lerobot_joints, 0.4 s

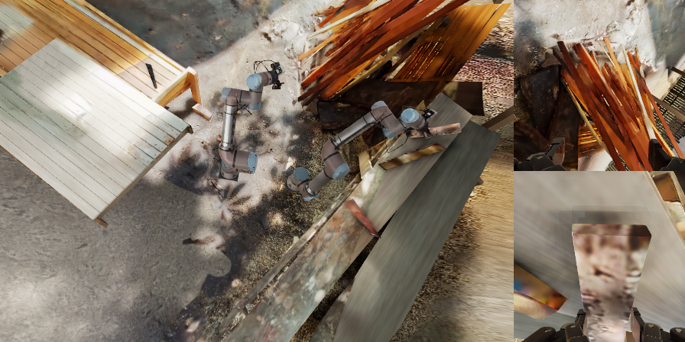R joints -145 -103 -32 -85 73 14, 192 -915 444, 19 -78 -60, 97 24 0, 49. L joints -89 -72 -57 -87 59 74, 367 16 490, 70 -51 -50, 68 25 69, 87. Camera -804 84 1822, 37 -1 -93, 16 -98 8
{"right_j1.pos": -144.6, "right_j2.pos": -102.7, "right_j3.pos": -31.8, "right_j4.pos": -84.8, "right_j5.pos": 73.2, "right_j6.pos": 13.8, "right_grip.pos": 56, "left_j1.pos": -89.2, "left_j2.pos": -72.5, "left_j3.pos": -56.7, "left_j4.pos": -86.6, "left_j5.pos": 59.2, "left_j6.pos": 74.2, "left_grip.pos": 99}

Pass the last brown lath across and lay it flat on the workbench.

{"right_j1.pos": -145.2, "right_j2.pos": -107.2, "right_j3.pos": -23.3, "right_j4.pos": -95.5, "right_j5.pos": 75.3, "right_j6.pos": 16.0, "right_grip.pos": 10, "left_j1.pos": -89.2, "left_j2.pos": -72.5, "left_j3.pos": -56.7, "left_j4.pos": -86.6, "left_j5.pos": 59.2, "left_j6.pos": 74.2, "left_grip.pos": 100}
